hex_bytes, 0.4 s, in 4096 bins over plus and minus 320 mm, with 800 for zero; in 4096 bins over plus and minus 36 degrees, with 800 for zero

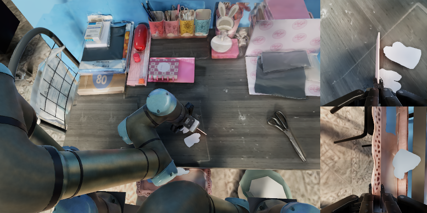R 34 918 76, -1 67 74, 3 -74 67, 11. L 24 817 338, 26 95 19, -59 31 -74, 2. Camera 863, -9 89 45, 99 10 0

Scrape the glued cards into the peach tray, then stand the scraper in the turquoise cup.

800800800800800800FFF80B8947D48027EA7B6FFF
